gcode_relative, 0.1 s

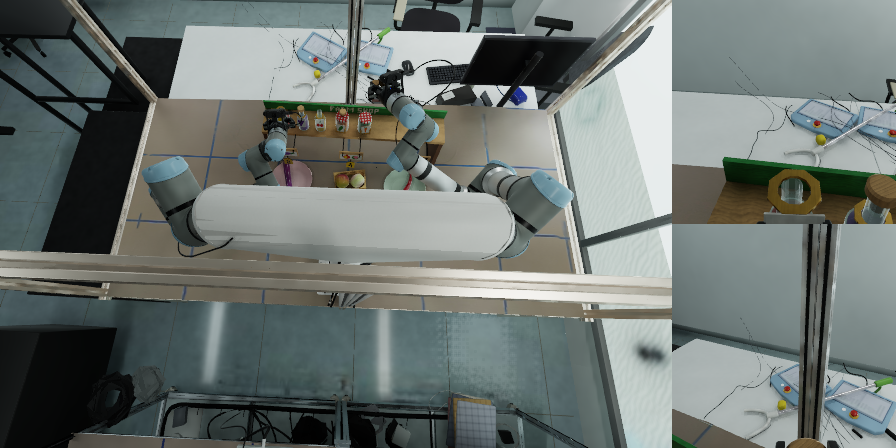R 664 -96 544, 83 36 -43, 39 -92 0, 32. L 598 311 397, 86 10 -51, 12 -99 0, 39. Camera -233 23 1540, 29 2 -96, 4 -100 -1

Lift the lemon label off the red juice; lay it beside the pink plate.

T1 G91 G1 X0.0 Y0.0 Z0.0 A0.0 B0.0 C0.0 S17.7
T2 G91 G1 X-1.7 Y-0.3 Z3.9 A0.0 B0.0 C0.0 S26.1
